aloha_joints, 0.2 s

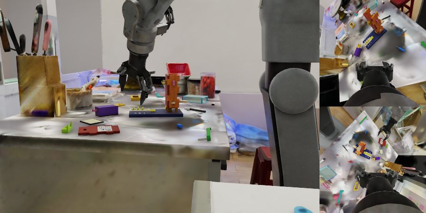R joints -106 -51 75 110 36 -11 -45, 500 -109 330, 37 28 -89, 70 54 46, 101. L joints 131 36 -58 -98 -27 -10 23, 502 201 100, 26 -48 -84, -82 36 -46, 84. Camera 256 1110 236, 17 -97 -18, -99 -17 0
[2.289, 0.629, -1.013, -1.718, -0.464, -0.167, 0.400, 0.82, -1.856, -0.891, 1.307, 1.917, 0.624, -0.185, -0.779, 0.99]

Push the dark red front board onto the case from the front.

[2.286, 0.717, -1.008, -1.637, -0.392, -0.186, 0.442, 0.83, -1.856, -0.891, 1.307, 1.917, 0.623, -0.183, -0.779, 0.99]
